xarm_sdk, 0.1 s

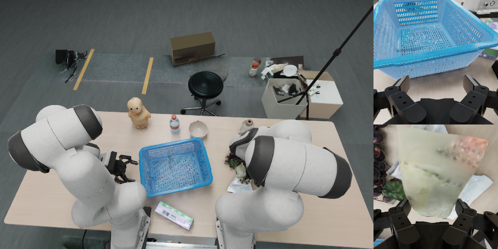R 255 -294 68, -16 22 -96, -92 -40 6, 70. L 217 260 81, 1 -83 -56, -100 -1 0, 85. Camera -158 -36 1143, 54 4 -84, 5 -100 -1
right.set_servo_cartesian([255.3, -293.6, 68.4, 176.6, 15.2, -67.4])
right.set_gripper_position(704)
left.set_servo_cartesian([217.4, 260.1, 80.9, 180.0, -56.1, -89.5])
left.set_gripper_position(849)

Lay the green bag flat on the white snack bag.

right.set_servo_cartesian([247.1, -287.2, 67.4, 177.6, 16.4, -67.6])
right.set_gripper_position(420)
left.set_servo_cartesian([218.2, 261.4, 80.1, 180.1, -56.1, -89.6])
